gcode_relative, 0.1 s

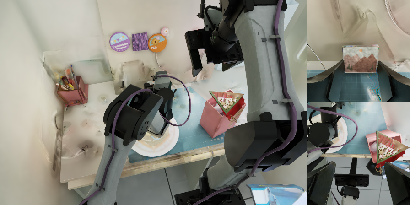R 277 -215 301, 47 2 -88, 2 -100 -1, 87. L 474 -97 41, 100 -1 -5, -1 -100 -4, 57. Camera -114 32 702, 60 -13 -79, -22 -98 -1

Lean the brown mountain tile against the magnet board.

T2 G91 G1 X0.0 Y0.0 Z0.0 A0.0 B0.0 C0.0 S15.8
